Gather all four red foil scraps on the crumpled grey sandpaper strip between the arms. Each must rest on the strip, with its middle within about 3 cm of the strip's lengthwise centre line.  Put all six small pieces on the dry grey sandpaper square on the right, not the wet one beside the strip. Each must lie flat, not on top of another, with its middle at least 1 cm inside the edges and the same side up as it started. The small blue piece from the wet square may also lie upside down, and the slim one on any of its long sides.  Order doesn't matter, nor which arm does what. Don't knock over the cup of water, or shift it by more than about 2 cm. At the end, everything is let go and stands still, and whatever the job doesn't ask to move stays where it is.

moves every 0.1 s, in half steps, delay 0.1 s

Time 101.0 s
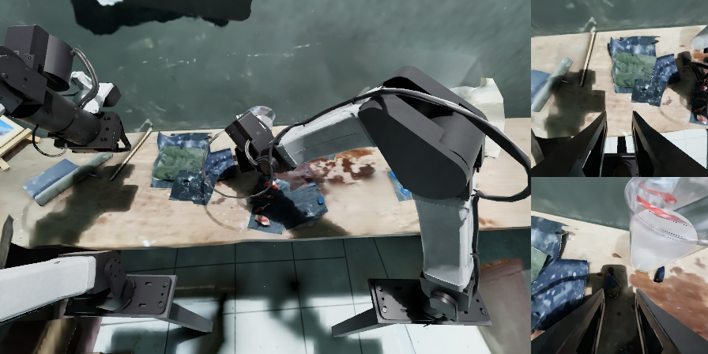C555 R487634369479569570595498530042 L421597342501592540600500496034

R480476508509502504500
R480476508509502504500
R481480508506500503500
R488488504
R496496502
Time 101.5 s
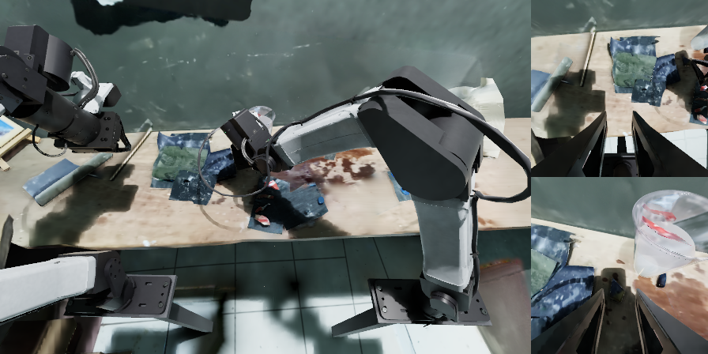C555 R484631370478566572595499530042 L421597342501592540600500496034

hold
hold
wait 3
R497514506500506500500
R491526514500512500500
R491536514500514500500
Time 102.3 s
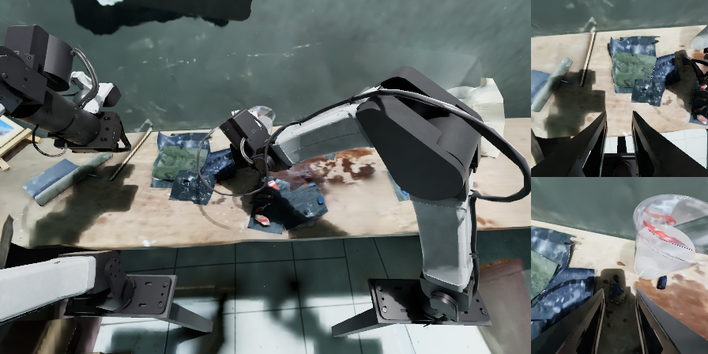C555 R483632371479565573596498529042 L421597342501592540600500496034

R497538508500518500500
R504522503499514503500
R504506503500510504500
R504496503500506504500
R504494503502506504500
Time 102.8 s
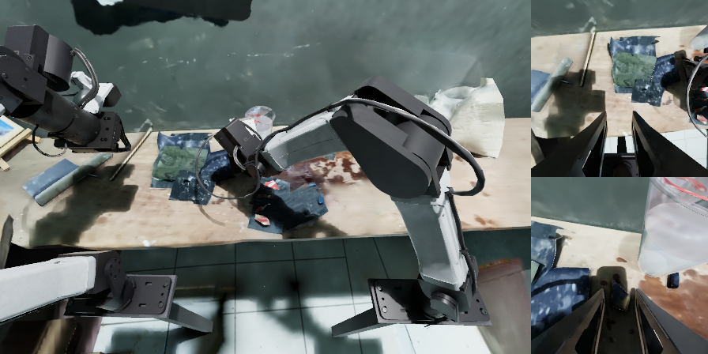C555 R483638372484566573597498524042 L421597342501592540600500496034

R502494504
R502494504
R501496502
R501496502
R500504500
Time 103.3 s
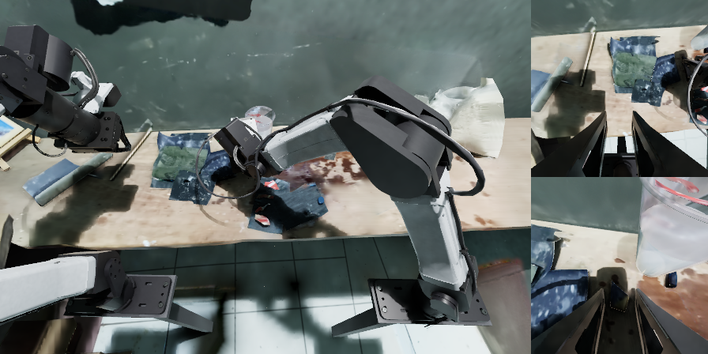C555 R483638372485566574598498521042 L421597342501592540600500496034

R500510500
R500514500
R500522500
R502524499
R503522496
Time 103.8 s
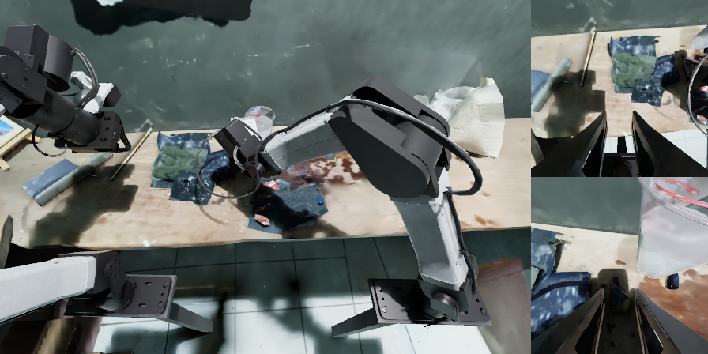C555 R483639373484565575598499521042 L421597342501592540600500496034

R504516495
R503512496
R504512495
R504514495
R504514495
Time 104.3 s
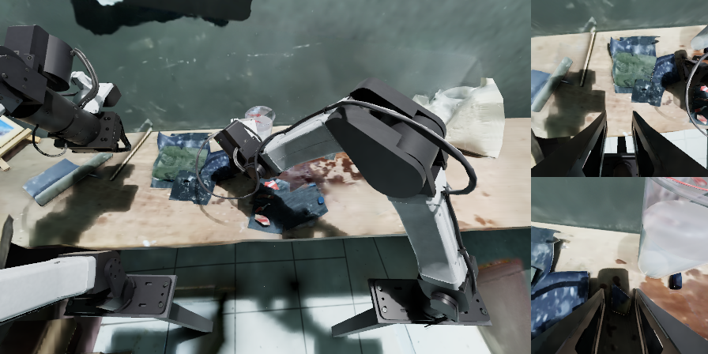C555 R482639373484564575598500521042 L421597342501592540600500496034

R506514495
R506510495
R504508495
R504508495
R504506495
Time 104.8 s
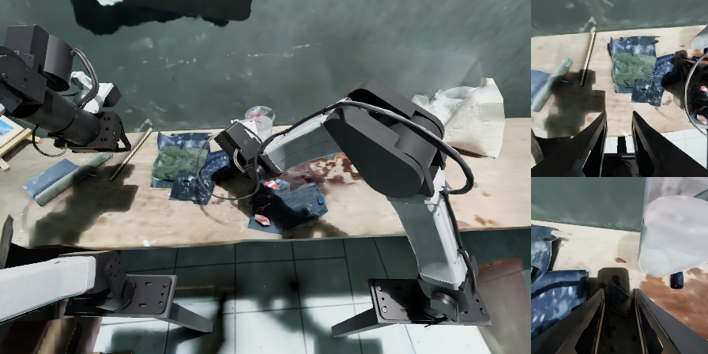C555 R483640372484565575598499521042 L421597342501592540600500496034

R504504498
R502502499
R502502499499498498475
R502502499499498498475
R502502499499500498486
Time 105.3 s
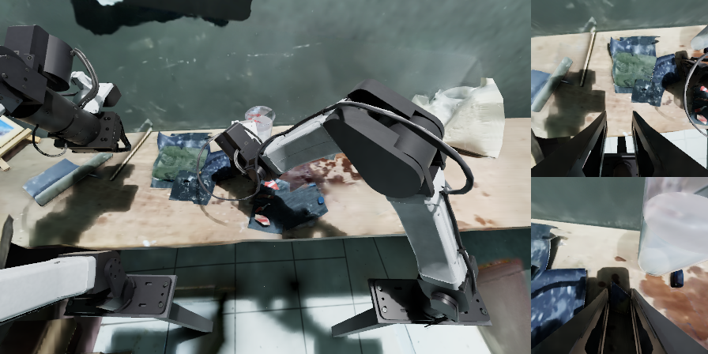C555 R483640372484565575598499521024 L421597342501592540600500496034

R502502499499500498494
R502502499499500498494
R502502499499500498494
R502502499499500498504
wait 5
R501494497
R502488495
R503482494
R503478492
R503478492
R503478492
R502478495
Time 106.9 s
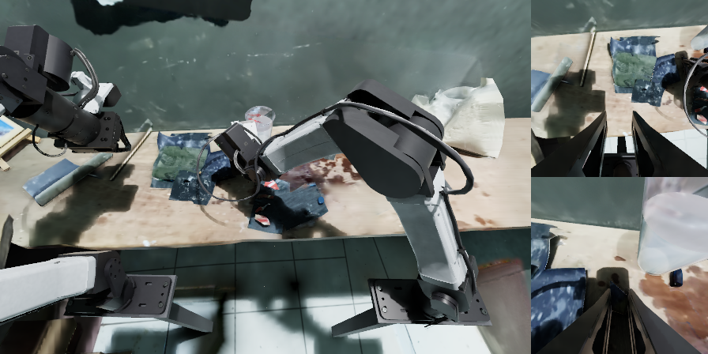C555 R483640372485565575598499521024 L421597342501592540600500496034

R502478495
R500478496
R499480498
R495480503
R491480505502498508500
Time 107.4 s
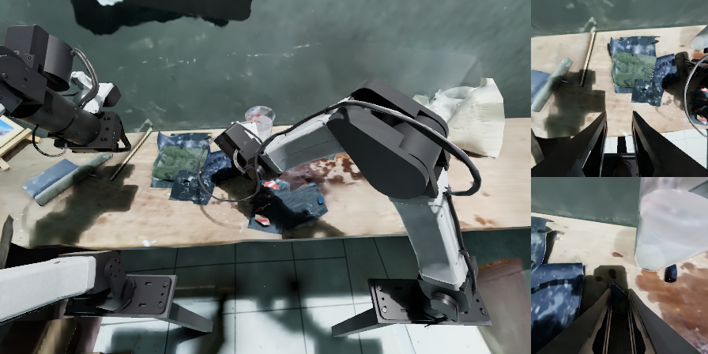C555 R484640371487567573598496521024 L421597342501592540600500496034

R491482505504498507500
R491486505504498507500
R494492505
R493498504
R496498505
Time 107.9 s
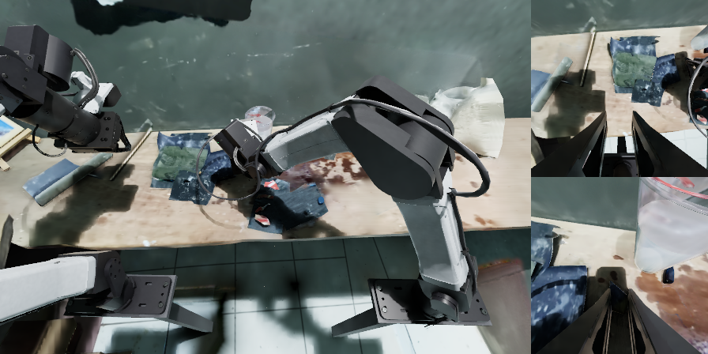C555 R484638371486566573598497522024 L421597342501592540600500496034

R496498505
R497498504
hold
hold
hold
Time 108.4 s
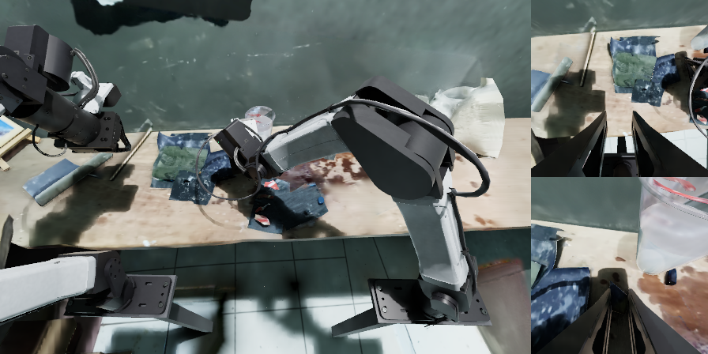C555 R483637371484565574598499522024 L421597342501592540600500496034

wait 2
R504490495
R505476493
R539458480497504499500
R573444466495508498500
R625456455489522497500
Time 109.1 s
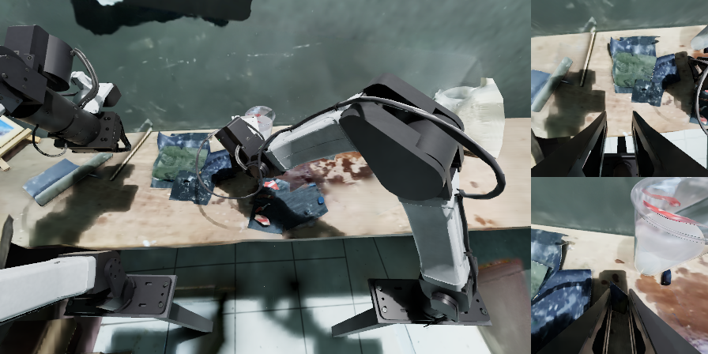C555 R486632369483564575598500522024 L421597342501592540600500496034

R656472452485534497500
R683498456482548496500
R696514456479556495500
R700518454483560493500
R701516453485560492500
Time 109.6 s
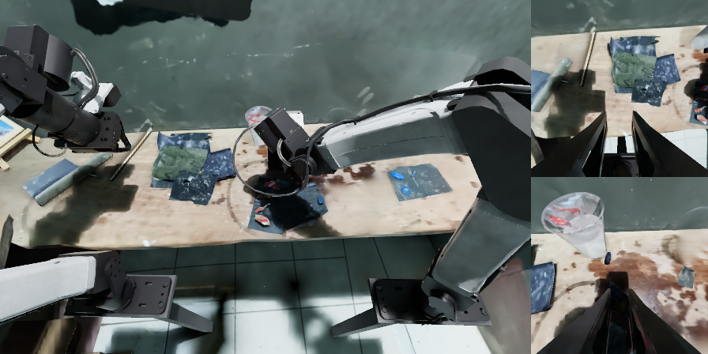C555 R517626360499570571600503499024 L421597342501592540600500496034

R700512452489562492500
R700510452493562490500
R699510448496562488500
R699510445498560488500
R699510445500558487500
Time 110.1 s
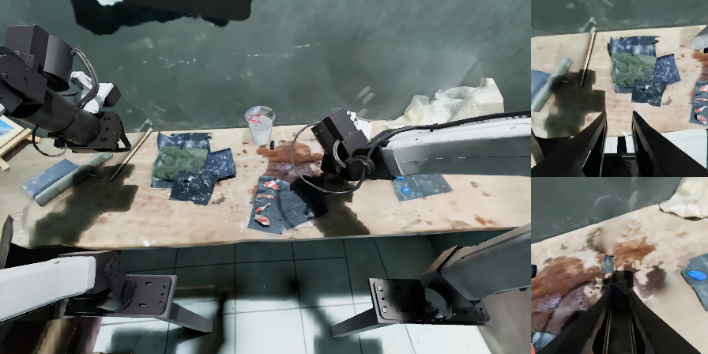C555 R554626353524571566593503463024 L421597342501592540600500496034

R697508444502558486500
R683514449503552485500
R669516452505544484500
R637526464503528485500
R610528477502516487500
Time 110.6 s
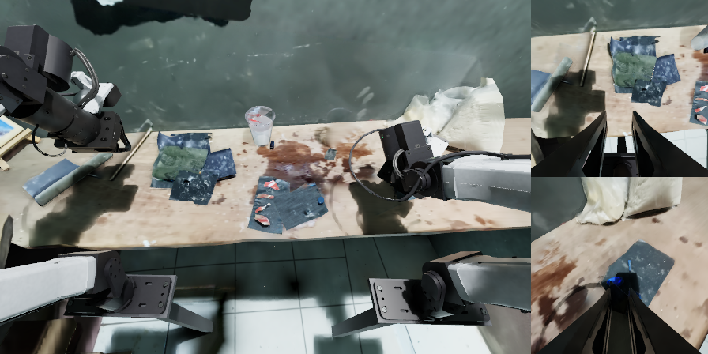C555 R591630342550568554574500432024 L421597342501592540600500496034

R565530495503504492500
R537532506504496495500
R513532511504492498500
R506534511
R501524511
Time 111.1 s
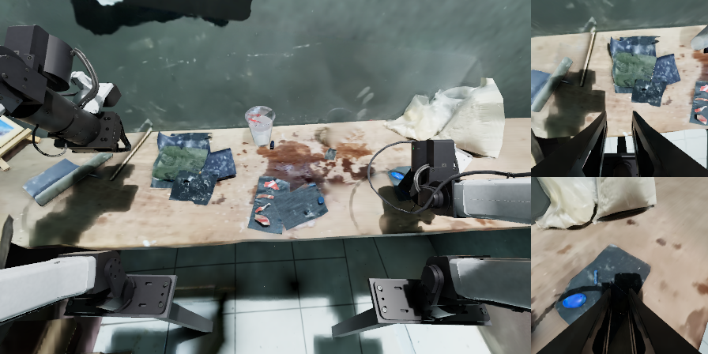C555 R599636340553565555572499431024 L421597342501592540600500496034

R502518508
R504514503
R504514498
R504514495493502499500
R505516493493502499500
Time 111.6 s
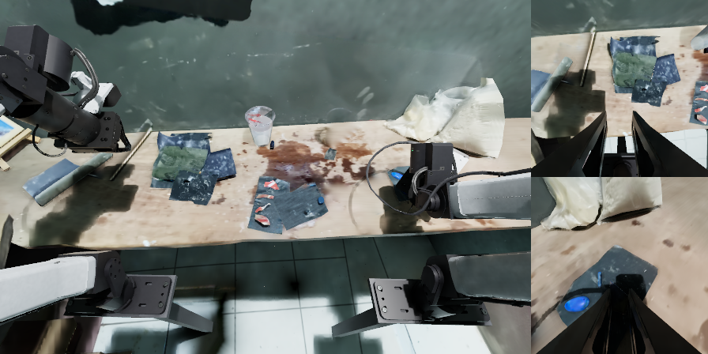C555 R599636342552563557573502432024 L421597342501592540600500496034

R504516491493502499500
R504516491493502499500
R503514494493502499500
R504508495
R503504496
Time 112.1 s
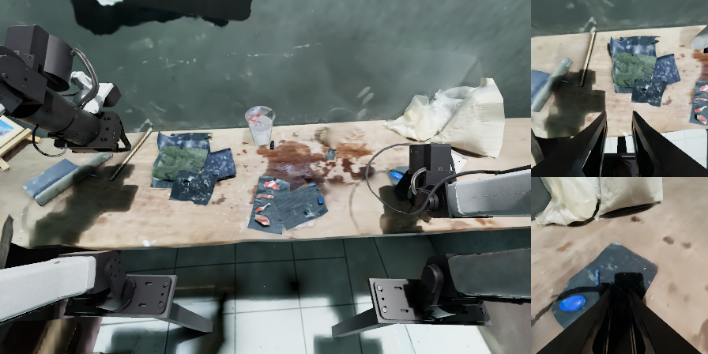C555 R599638341552565555573499432024 L421597342501592540600500496034

hold
hold
hold
R500498500500502500514
R500498500500500500510
R500498500500502500506
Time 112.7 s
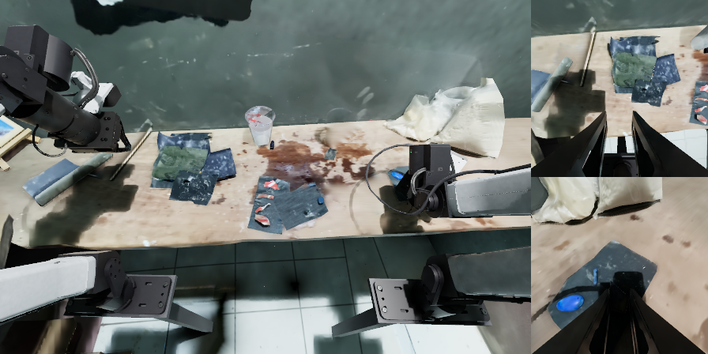C555 R599638341552565555573499432035 L421597342501592540600500496034

hold
hold
hold
R500486500
R501472502
R475446513501496502500
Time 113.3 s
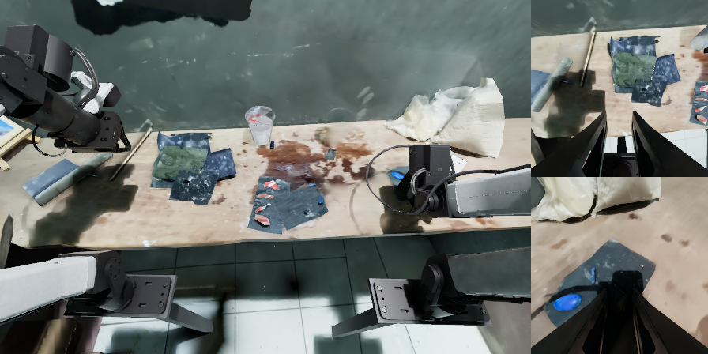C555 R600638340553566553573497431034 L421597342501592540600500496034

R449426527503492501500
R399436539497476504500
R367458540490464507500
R349486539488454506500
R343502541487450505500
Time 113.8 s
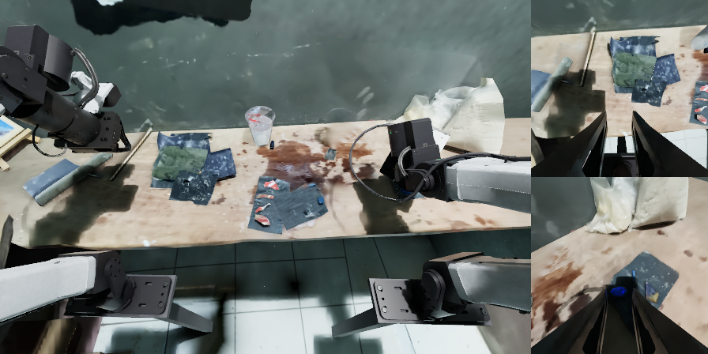C555 R579625350539565565585501447034 L421597342501592540600500496034

R339512546491446505500
R332506554498444505500
R325500562505440506500
R314490572514436506500
R309484580522436507500
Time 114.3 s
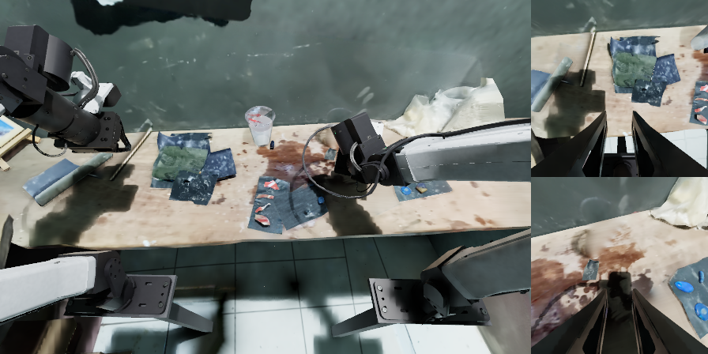C555 R549629358516569571598498480034 L421597342501592540600500496034

R305480580526434507500
R311478579531438507500
R320478574532444506500
R344480564528456506500
R362482556523468506500
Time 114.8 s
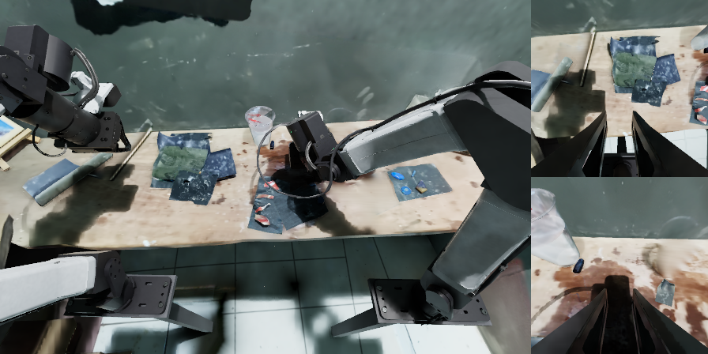C555 R518631371492561579599497513034 L421597342501592540600500496034

R396484543517478507500
R422492532513484507500
R451498519507490505500
R466500513505492506500
R471496509505492506500
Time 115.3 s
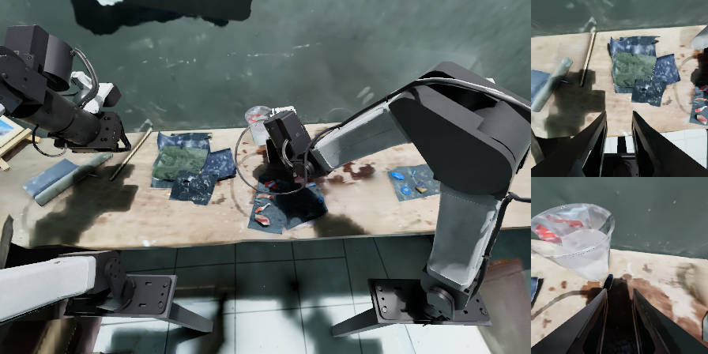C555 R507631376486557581598497519034 L421597342501592540600500496034

R472492508505492506500
R472492508505492506500
R472492508505492506500
R472492508505492506500
R476494506505492504500
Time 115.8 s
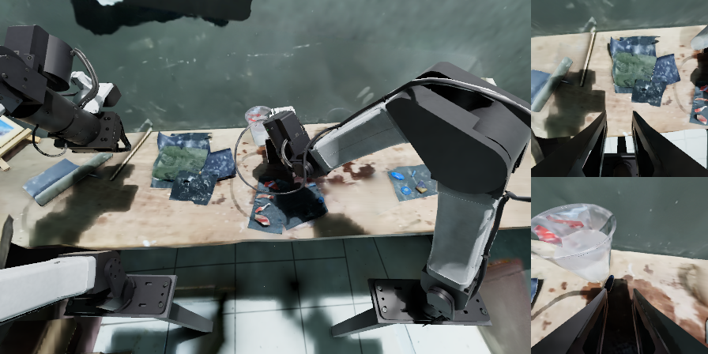C555 R506631377485556582598498519034 L421597342501592540600500496034

R481494503504494503500
R487496500
R493498499
hold
R503504501
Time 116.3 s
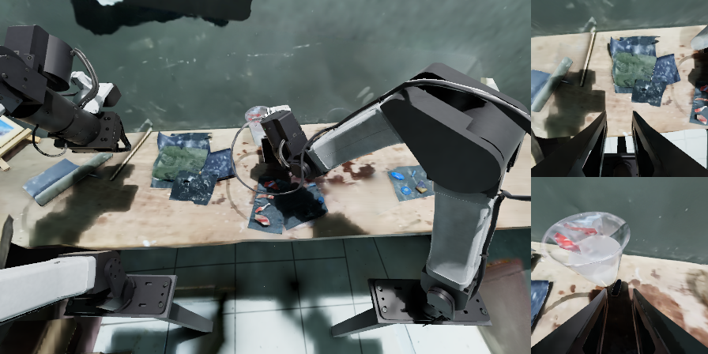C555 R503630377482554582598499522034 L421597342501592540600500496034

R503504501
hold
hold
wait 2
R498512505
R497526511500504500500
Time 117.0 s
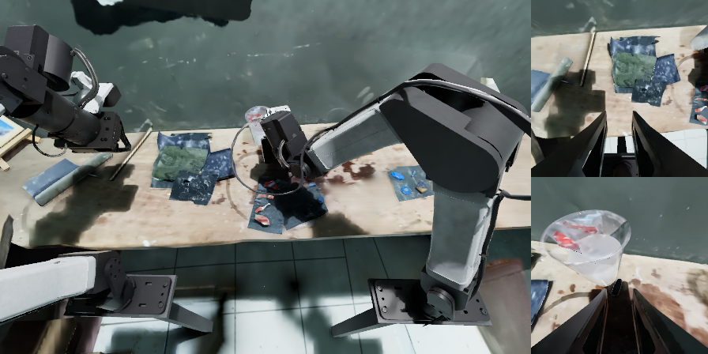C555 R503631377482554582597499522034 L421597342501592540600500496034

R497538511500506500500
R500542509500508500500
R503522505501508502500
R503502505505508504500
R503490505505508506500
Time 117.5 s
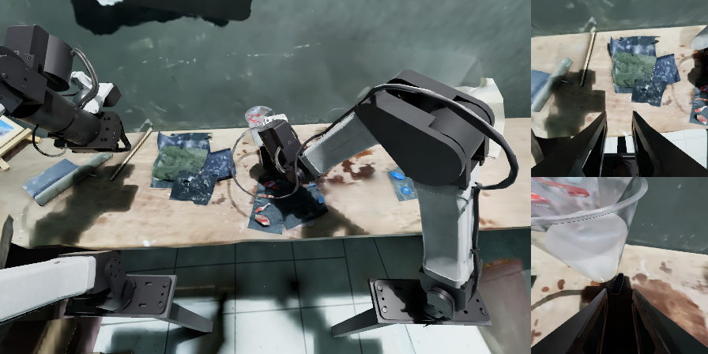C555 R503638378483557581597497522034 L421597342501592540600500496034

R503488505505508504500
R504492503504506503500
R505494502504506503500
R505496502501506502500
R504496500
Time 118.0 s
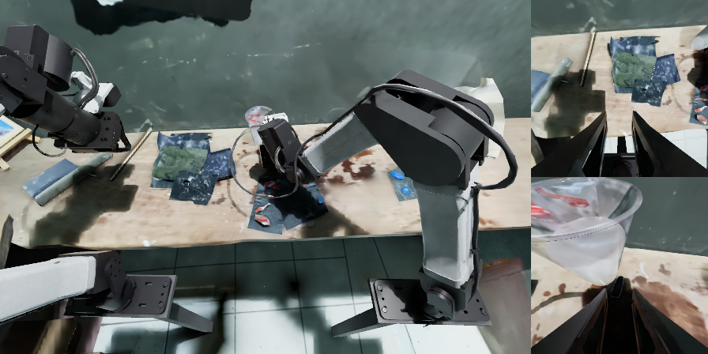C555 R503637379484555582598498520034 L421597342501592540600500496034

hold
hold
R500506500
R498512501
R497516504
R496522505
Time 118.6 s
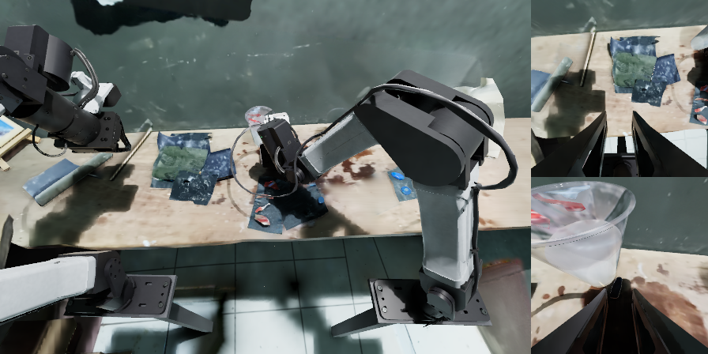C555 R503637379485554583598499518034 L421597342501592540600500496034

R497520504
R497516504
R497508504
R497504504
R497504504
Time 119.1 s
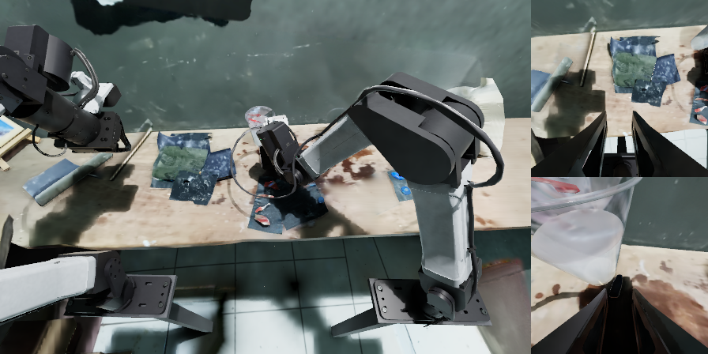C555 R503640379486555582598498518034 L421597342501592540600500496034

R497504504
R499504503
hold
hold
hold
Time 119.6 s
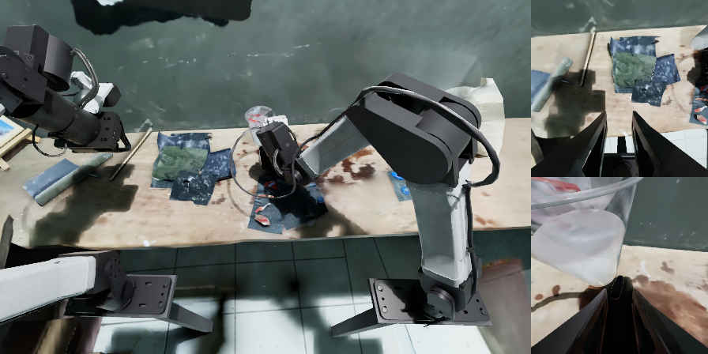C555 R502640380485555582598499518034 L421597342501592540600500496034

R500502500500498500473
R500502500500498500473
R500502500500498500487
hold
hold
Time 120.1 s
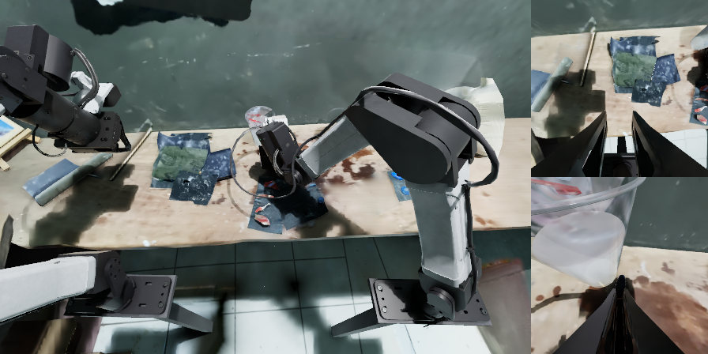C555 R502640380485554583598499518011 L421597342501592540600500496034

R501504497
R501504497499498498504
R501504497
R501504497
R503504496
R503504496
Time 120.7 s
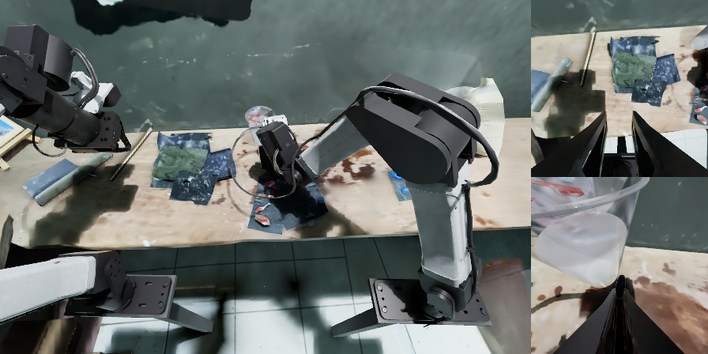C555 R502640380484554583598499519011 L421597342501592540600500496034

R504504498
R504504498
R504504498
R501504497
R501504497
R504504498
R504504498
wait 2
R510494493
R519484488
R526458477
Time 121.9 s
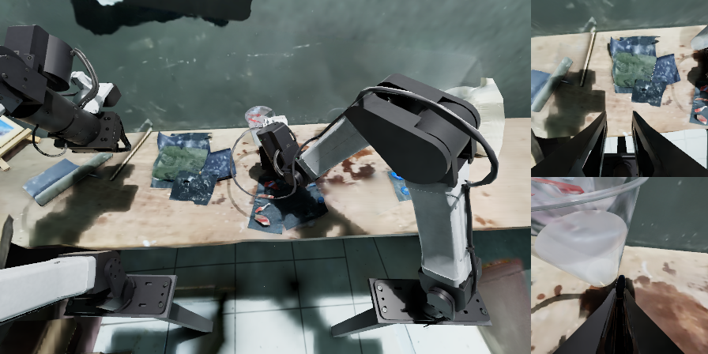C555 R502640379484553583598499519011 L421597342501592540600500496034

R532432467
R557422461
R573416462
R611436458
R639456454
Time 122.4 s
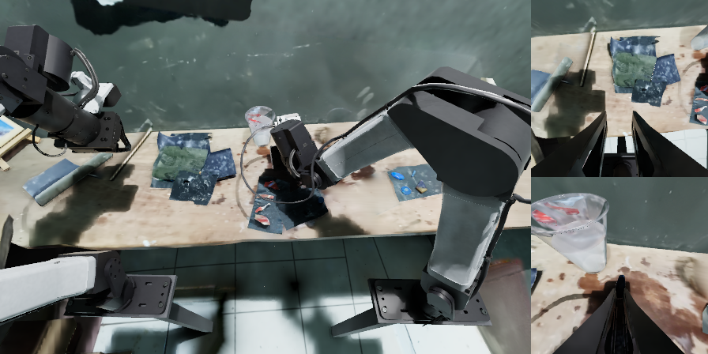C555 R514632371485555582598498519011 L421597342501592540600500496034

R653466452
R646460455507498505500
R636454463512494510500
R633454464514492509500
R632458463513488507500
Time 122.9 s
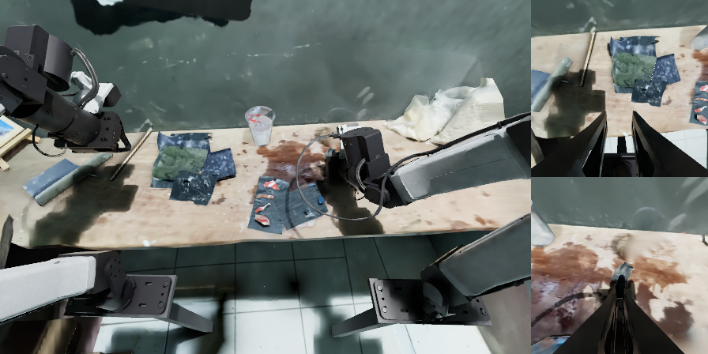C555 R551632359491559580599497513011 L421597342501592540600500496034

R628460460513486507500
R620466458511482503500
R615478451505478502500
R605490445501474502500
R599496444501472502500
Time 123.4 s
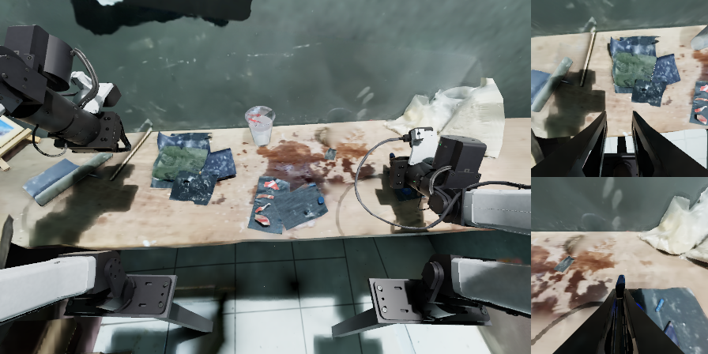C555 R586627351496555584600499506011 L421597342501592540600500496034

R588500445501470502500
R587494455504468503500
R573494471508468503500
R561496479512470501500
R526504489512472501500
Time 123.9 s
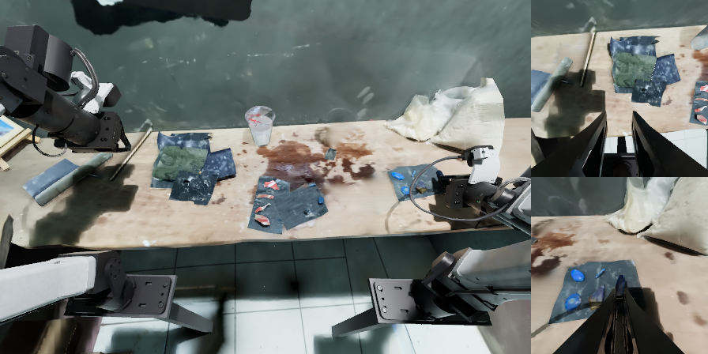C555 R610632340492557581600501509011 L421597342501592540600500496034

R506508495510478502500
R493498504509482500500
R495490507509488500500
R499480512511492499500
R501478511509494500500
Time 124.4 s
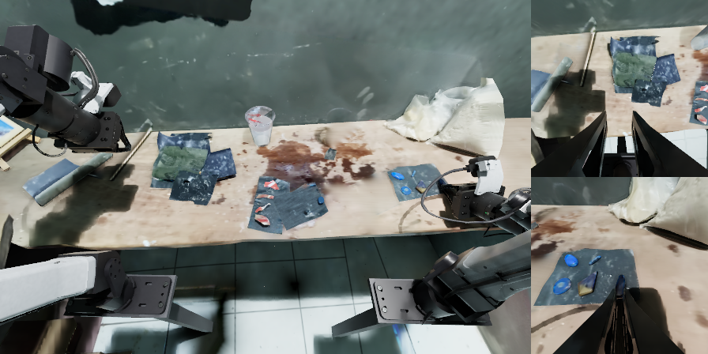C555 R611637339486557581599501517011 L421597342501592540600500496034

R501478511510494502500
R501478511510496502500
R503478510508496503500
R505480509507496501500
R505484506
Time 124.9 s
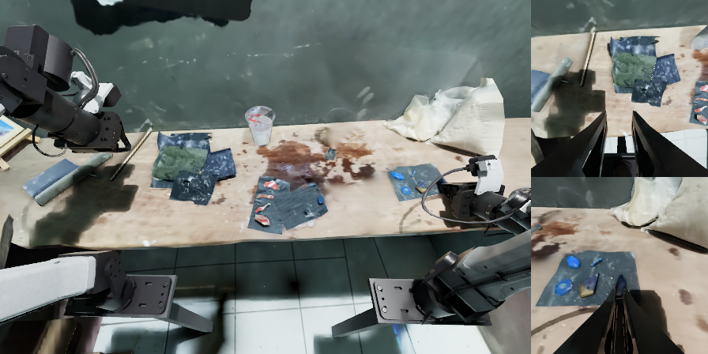C555 R611635340485555582598500518011 L421597342501592540600500496034

R501492502
R495506498
R494516497
R496522497
R496526497
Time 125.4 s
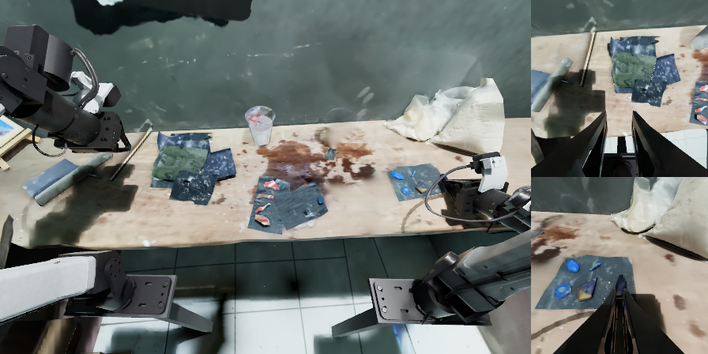C555 R611635340483553583598501519011 L421597342501592540600500496034

R498522496
R499516498
R496512497
R495512496
R495510494
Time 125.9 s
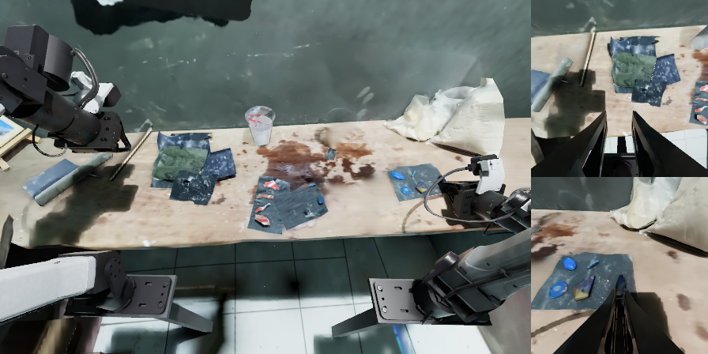C555 R612636341483553583598500519011 L421597342501592540600500496034

R493512495
R492512493
R492512493
R495510494
R499504498
